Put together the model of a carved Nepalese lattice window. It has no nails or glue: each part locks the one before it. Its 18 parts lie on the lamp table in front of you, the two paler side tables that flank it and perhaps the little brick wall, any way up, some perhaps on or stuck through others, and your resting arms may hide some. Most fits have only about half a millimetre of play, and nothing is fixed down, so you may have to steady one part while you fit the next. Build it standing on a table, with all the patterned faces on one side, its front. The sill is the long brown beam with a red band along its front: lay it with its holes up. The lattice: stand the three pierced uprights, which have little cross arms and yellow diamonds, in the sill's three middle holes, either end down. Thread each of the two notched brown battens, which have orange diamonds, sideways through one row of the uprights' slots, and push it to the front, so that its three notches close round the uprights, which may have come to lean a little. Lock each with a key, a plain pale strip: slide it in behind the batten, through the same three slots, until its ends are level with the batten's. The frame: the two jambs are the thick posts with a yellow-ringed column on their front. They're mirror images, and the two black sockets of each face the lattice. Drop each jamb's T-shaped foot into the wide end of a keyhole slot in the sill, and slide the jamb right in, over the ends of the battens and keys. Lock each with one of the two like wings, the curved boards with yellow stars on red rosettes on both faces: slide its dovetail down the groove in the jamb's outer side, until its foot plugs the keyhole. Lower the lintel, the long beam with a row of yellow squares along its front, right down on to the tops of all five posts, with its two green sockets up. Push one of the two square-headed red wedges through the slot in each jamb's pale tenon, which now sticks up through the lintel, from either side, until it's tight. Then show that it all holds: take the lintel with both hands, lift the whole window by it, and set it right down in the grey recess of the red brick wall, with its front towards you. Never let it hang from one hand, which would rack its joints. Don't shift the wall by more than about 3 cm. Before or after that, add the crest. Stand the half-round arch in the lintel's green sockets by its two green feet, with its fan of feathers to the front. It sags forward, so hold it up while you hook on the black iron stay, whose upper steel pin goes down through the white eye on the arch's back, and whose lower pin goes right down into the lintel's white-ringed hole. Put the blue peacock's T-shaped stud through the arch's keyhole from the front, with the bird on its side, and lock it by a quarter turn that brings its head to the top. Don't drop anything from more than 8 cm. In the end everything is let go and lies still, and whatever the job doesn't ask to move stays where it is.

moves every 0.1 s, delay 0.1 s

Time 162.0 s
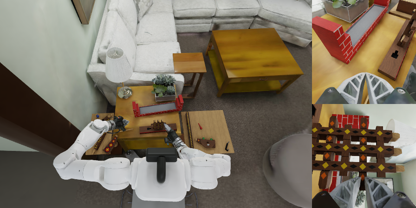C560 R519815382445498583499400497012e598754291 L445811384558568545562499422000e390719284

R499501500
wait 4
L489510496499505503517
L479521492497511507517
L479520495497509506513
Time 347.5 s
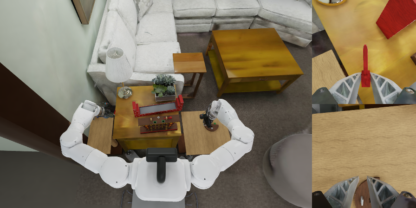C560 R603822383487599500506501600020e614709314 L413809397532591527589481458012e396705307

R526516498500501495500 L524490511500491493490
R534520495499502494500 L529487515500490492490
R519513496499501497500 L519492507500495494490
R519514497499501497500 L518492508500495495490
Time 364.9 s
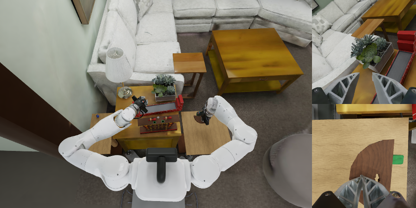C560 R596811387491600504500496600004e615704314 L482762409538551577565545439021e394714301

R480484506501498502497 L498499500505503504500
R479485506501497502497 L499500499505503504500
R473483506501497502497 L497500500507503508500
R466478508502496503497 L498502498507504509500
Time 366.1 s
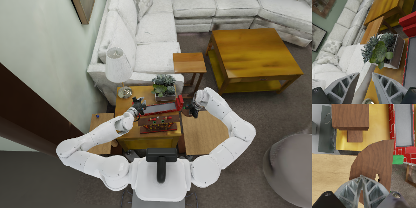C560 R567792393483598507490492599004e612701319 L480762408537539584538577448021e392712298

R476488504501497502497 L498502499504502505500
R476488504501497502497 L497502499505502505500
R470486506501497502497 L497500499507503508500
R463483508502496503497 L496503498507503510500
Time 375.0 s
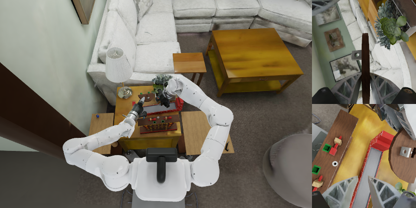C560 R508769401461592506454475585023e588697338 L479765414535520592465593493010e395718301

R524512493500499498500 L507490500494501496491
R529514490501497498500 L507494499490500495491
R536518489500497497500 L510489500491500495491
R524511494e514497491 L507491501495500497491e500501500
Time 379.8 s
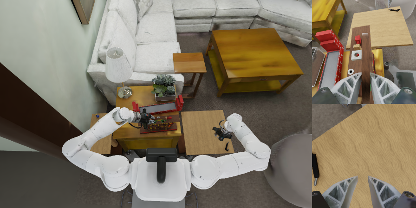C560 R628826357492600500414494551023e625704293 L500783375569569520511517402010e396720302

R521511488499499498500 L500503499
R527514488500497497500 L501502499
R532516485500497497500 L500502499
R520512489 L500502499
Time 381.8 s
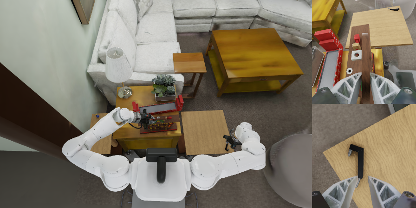C560 R651838348499600500410500543023e624709295 L500784374569569520511517402010e396720302

R501501498
R501501498
R501500498
R501500498
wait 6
L501502501501499500491
L502503502
L502505500
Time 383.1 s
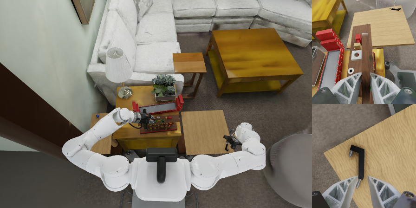C560 R652838347500600500410500543023e624709295 L500784375569569521512518402010e396720302

L502507501
L501506502
L500505501
L500506501
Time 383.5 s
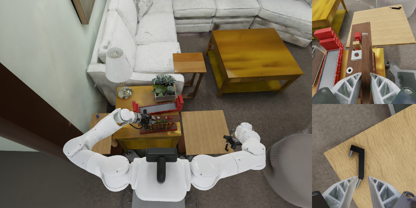C560 R652838347500600500410500543023e624709295 L500787375569569521512518402010e396721302

L500505501
L501505501
L501506502
L500506501
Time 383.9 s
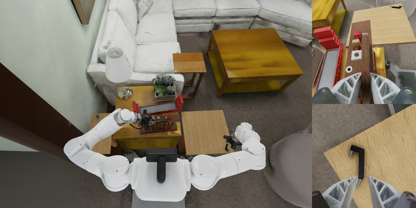C560 R652838347500600500410500543023e624709295 L500788376569569521511518402010e397722302

L499504501
L500500500
hold
hold
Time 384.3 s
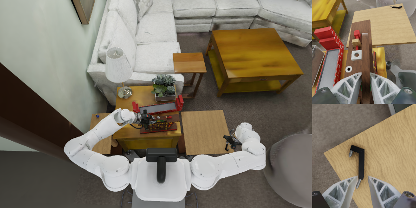C560 R652838347500600500410500543023e624709295 L500789376569569521512518402010e397722303

hold
hold
R502508500499500499500
R503516500498500499500
R500519499
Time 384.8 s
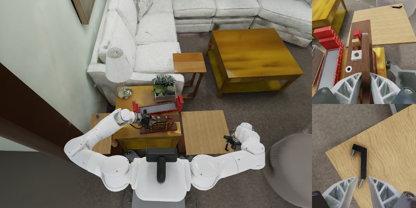C560 R653839347501600499410501543023e623710296 L500789376569569521512518402010e397722303

R498518500
R498516499
R497515499
R497509499499500500477
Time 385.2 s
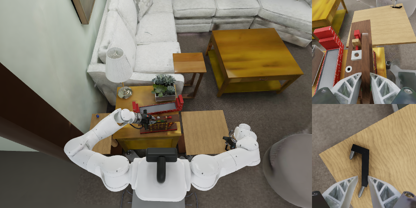C560 R653846347501600498410501543023e621715300 L500789376569569521512518402010e397722303

R498504499499500500477
R499501500499500500490
R499501500500500500491
R498501500500500500491
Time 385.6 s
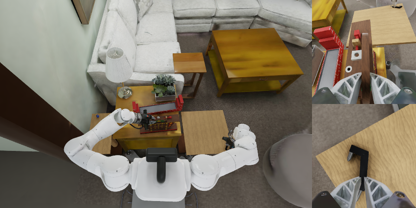C560 R653847347501600498410502543010e620716301 L500789376569569521512518402010e397722303

R498497500
R499492500
R500480501
R501470502
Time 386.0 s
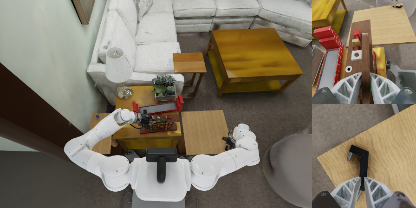C560 R652845346501600497410502543010e621714300 L500789376569569521512518402010e397722303

R501478505
R501490506
R499498503
R499499502
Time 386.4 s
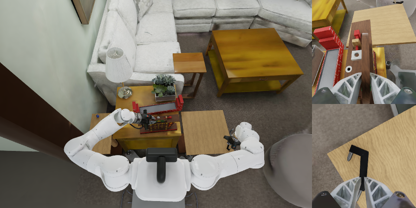C560 R653839347501600497410502543010e623710297 L500789376569569521512518402010e397722303

R499499502
R499499502
R499499502
R499499502
R499499502
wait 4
L500500500501500500514
L500500500501500500512
L500499500500500500509
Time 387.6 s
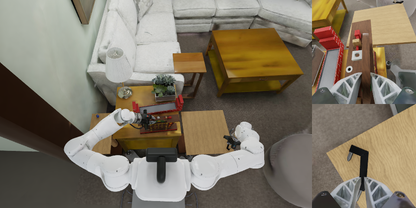C560 R653838347501600497410502543010e623710297 L500789376569569521512518402016e397722302

hold
L494492498
L487485496
R486494503499503503491 L484480497503502500500
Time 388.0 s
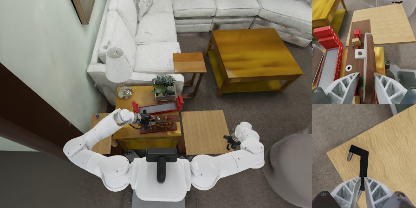C560 R653838347501600497410502543010e623710297 L499788375569569521512518402020e396721301

R473487506498506506491 L486479497504503501500
R468483510499506507491 L486479497504504502500
R470483509499506506491 L495483500507506503500
R470483509499507506491 L502489503510508503500
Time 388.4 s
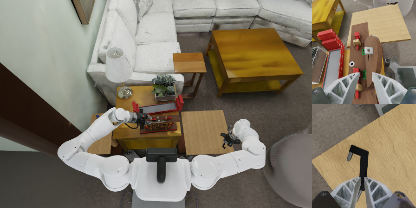C560 R642834349493600495414496550010e623708296 L493781373569570521506523403020e393716298

R469483509499507507491 L508491500509509503500
R469483509499506507491 L508493500508508504500
R469483508499506506491 L509492500509509504500
R469483508499506506491e500490501 L508492500509509504500
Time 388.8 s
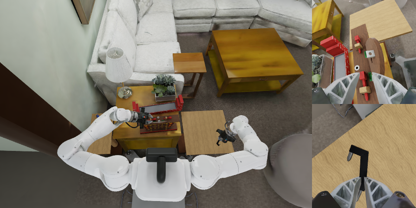C560 R629827352482598494420489559010e624705295 L495778374567571522494535407020e393715298

R469482509499506506491e500491502 L508492500509509503500
R470480513499506506491 L508493500509509503500
R468481513499506507491 L508494500509509504500
R470484509499506506491 L508493499509509504500
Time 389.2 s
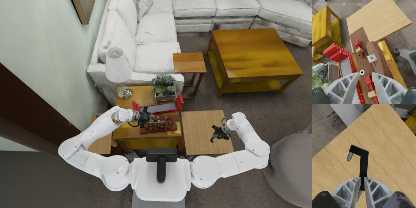C560 R616820356472596494428484567010e624703295 L497775375566572523480547414020e394715300

R468484509499506506491 L508492499509509504500
R468483507498506506491 L508493500508509504500
R469483507498507506491 L509493500508509504500
R468483508499507507491 L508493500509509504500
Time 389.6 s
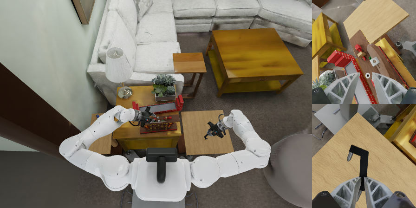C560 R603813359463593495436479574010e624701296 L500773375564573524467555423020e395715302

R469483508499506507491 L508492499509509503500
R470483507498506506491 L508493499509509504500
R469483508498506506491 L508493500509509504500
R468483508499506506491 L508493500508509504500
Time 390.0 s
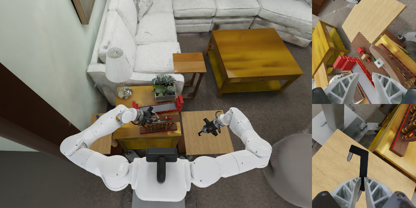C560 R590807363454589497447475581010e624700296 L503771375563573526455562436020e396715304

R467484507499506506491 L507493500508509504500
R467484507498506507491 L508493500509509504500
R469484507498506507491 L508493500509509504500e503504503
R468484507498506506491 L508493499509509504500e503504503
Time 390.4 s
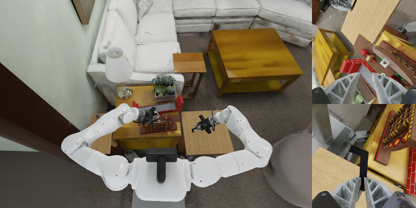C560 R577800366445584500458472586010e624699296 L505768376562573527443566451020e397715306

R467483506498505506491 L508493499509509503500
R467483506498505507491 L508494499508509503500
R468484506498506507491 L508492501509509504500
R467484506498506506491 L508493500509509504500
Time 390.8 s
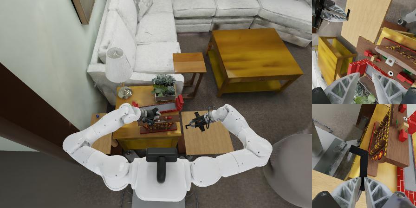C560 R564793370438578503469471591010e624699297 L508766376562573529435568467020e398716308

R467484506499506506491 L507493499509509504500
R466483507499506507491 L507493500509509504500
R467484506498506507491 L508493500509509504500
R467484506498505506491 L508493500509508504500
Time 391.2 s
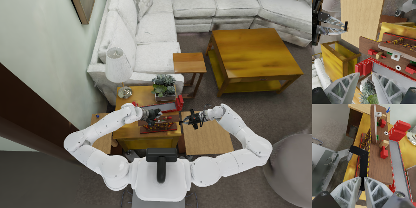C560 R551786373431572509482471594010e624699298 L510764376561573531427567485020e399715309

R467484506498505506491e499506503 L508493499508509503500
R467483506498506507491e499506503 L509493499508509503500
R470490501497505507491 L507494501508508504500
R481496498498503503491 L505495499505505502500
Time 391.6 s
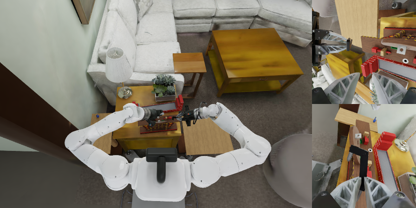C560 R539779377425565514493471596010e623700299 L513761376561572533423564502020e400715311

R483494500499502502491 L504496500504504502500
R483492501499503503491 L504496500505505502500
R484492502499502504491 L504496500505505502500
R487495501499501503491 L503497499503503501500
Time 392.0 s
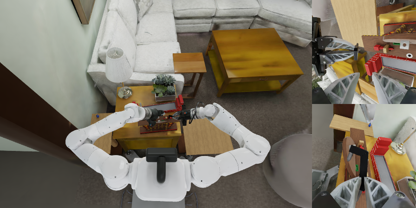C560 R532776378423562517499473596010e623700300 L514760377561572534422561511020e400715312

R489497501499502502491 L503497499502503501500
R491497500 L503498499502503501500
R492498499 L502498500502502501500
R493498500499501501491 L501499500
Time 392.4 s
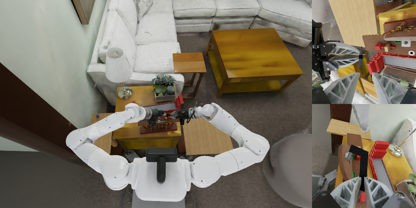C560 R529774379422560518502474596010e622700301 L515759376561572534421559516020e401714313

R493497500 L502498500502501500500
R494498499500500501491 L502499500502502501500
R494498499500500501491 L502499499
R495498499
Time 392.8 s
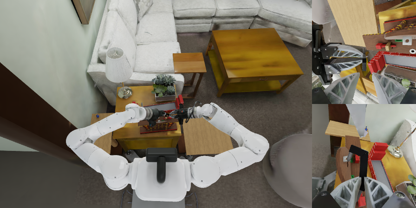C560 R527773380422559519504474596010e622700302 L516759376561572534421558519020e401714313

R497500499
R498500499
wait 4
L505506503501500500500
L509511505
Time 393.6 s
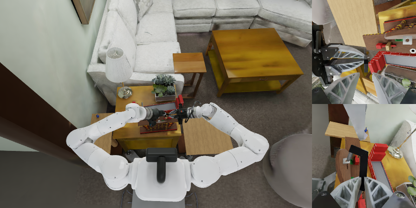C560 R526773380421559519504474597010e622700302 L516759377561572535421558519020e401715314

L509512502500500499500
L507509502
L506509503
L506508503
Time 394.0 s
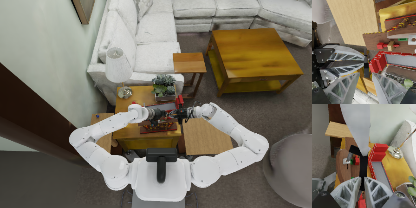C560 R525773380421559519504474597010e622700302 L519762379561571535421558520020e403717316

L504506501
L504505501
L505505502
L505506502
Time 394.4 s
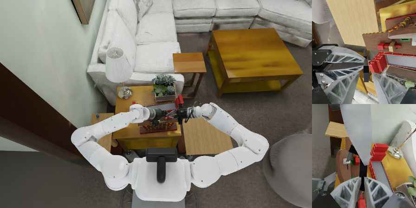C560 R525773380421559519504474597010e622700302 L521764380561571535421558520020e405718317

L504506502
L503504501500500500480
L501502499500500500480
L500501499500500500492
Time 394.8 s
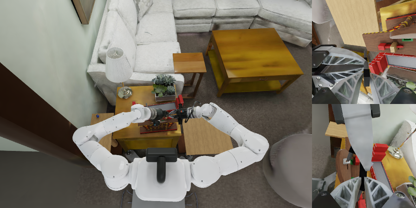C560 R525773380421559519504474597010e622700302 L522766380561571535421558520008e406719318

L501501499500500500494
L501501499500501500494
L501501499500501500494
hold
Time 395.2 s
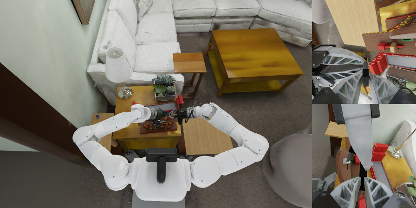C560 R526773380421559519504474597010e622700302 L522766380561571535421558520007e406719318

hold
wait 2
R500500500500500501514
R500500500500500501512
R501501500500501500509
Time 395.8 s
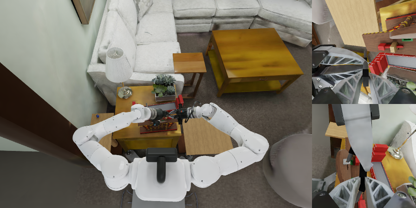C560 R525772379421558518503474597017e622700302 L522766380561571535421558520007e406719318

R502502500
R502502500
R502502500
R502502501
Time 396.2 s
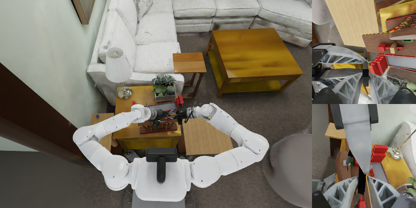C560 R525772379421558519504474596021e622700301 L522766380561571535421558520007e406719318

R503502500
R511496499
R518490497
R520492496503498501500
R519499494506496503500
R508519494508495503500 L495502501501497504494
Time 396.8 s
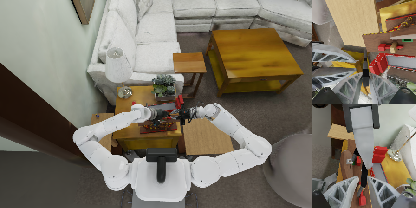C560 R529769377419556518501471596021e623700298 L522766380561571535421558520007e406719318

R496533494508494504500 L491504502501494509494
R488537492506493504500 L494504501501495510494
R487537492507493503500 L495504501501496510494
R485538492508493504500 L493505501501495510494
